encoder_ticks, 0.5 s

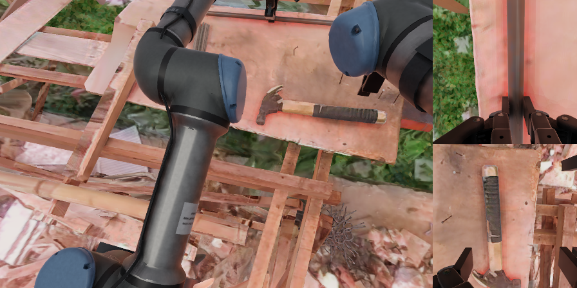R joints -55 -99 -96 -74 90 124, 525 -129 231, 0 0 -100, -100 1 0, 87. L joints -94 -162 -25 -75 91 84, 914 128 17, 13 0 -99, -99 0 -13, 17. Camera 72 2 772, 40 22 -89, 26 -96 -13
1418,919,950,1204,3071,3460,87,975,209,1759,1194,3078,3008,17

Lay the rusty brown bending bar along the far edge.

1418,919,950,1204,3071,3460,88,975,210,1761,1191,3078,3008,40
